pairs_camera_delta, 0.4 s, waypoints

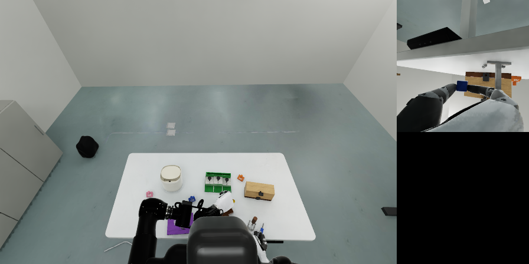R 334 547 1010, 52 -19 84, -84 -33 44, 13, tips -25 138 199, -32 170 213, -39 127 163, -60 130 156, -81 134 150. L 136 400 1056, -8 41 91, 94 -27 21, 31, tips 28 113 189, 30 180 200, 37 127 148, 58 132 141, 79 136 135. Camera 1126, -3 -68 -73

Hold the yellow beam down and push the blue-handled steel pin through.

R: position x=+0 y=+0 z=+0 rotation rx=+0.0 ry=+0.0 rz=-0.1 grip=-13 index index_x=+0 index_y=+0 index_z=+0 | L: position x=+0 y=+6 z=+9 rotation rx=-0.2 ry=+0.0 rz=+0.2 grip=-2 thumb thumb_x=+0 thumb_y=+1 thumb_z=+0 index index_x=+0 index_y=+1 index_z=+0
